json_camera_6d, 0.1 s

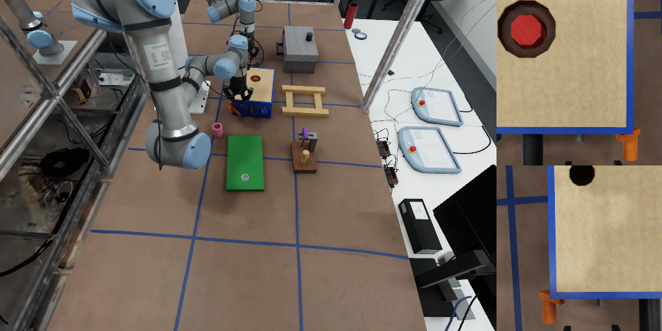R -47 -300 1280, -1 59 81, 99 10 -6, 40. L -8 -583 1475, -1 58 81, -99 -10 6, 40. Camera 986, 1 -58 -82
{"right": {"position": [-0.047, -0.300, 1.280], "rotation": [0.115, -0.804, 0.583, 0.993, 0.101, -0.057], "gripper": 0.040}, "left": {"position": [-0.008, -0.583, 1.475], "rotation": [-0.118, 0.806, -0.580, -0.993, -0.104, 0.057], "gripper": 0.040}}

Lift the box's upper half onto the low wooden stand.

{"right": {"position": [-0.026, -0.299, 1.276], "rotation": [0.113, -0.807, 0.580, 0.993, 0.099, -0.056], "gripper": 0.040}, "left": {"position": [0.014, -0.583, 1.475], "rotation": [-0.116, 0.807, -0.579, -0.993, -0.103, 0.055], "gripper": 0.040}}
